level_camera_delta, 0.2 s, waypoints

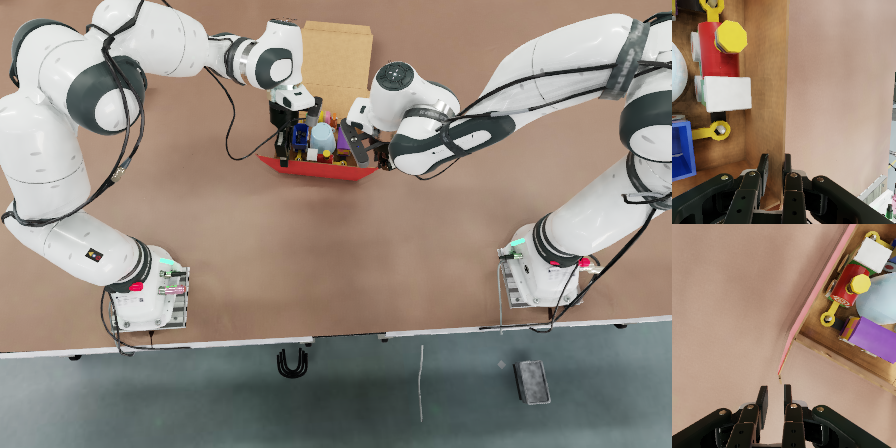R 102 1018 502, 0 100 0, -39 0 92, 19. L -156 1059 524, -8 82 -57, -10 -58 -81, 18. Camera 1139, -1 95 31, 100 1 0

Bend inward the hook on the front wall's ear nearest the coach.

R499502500500487500501 L501502499500500500499
